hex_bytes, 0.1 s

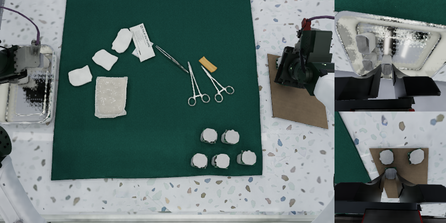R 337 822 307, 11 87 47, 97 0 -23, 34. L -457 801 309, 25 96 7, 14 4 -99, 28. Camera 843, -2 97 24, 100 2 0

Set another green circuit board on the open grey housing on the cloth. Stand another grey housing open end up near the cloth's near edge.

8108007E3800800800B6D80C8057EA8037F8801D48
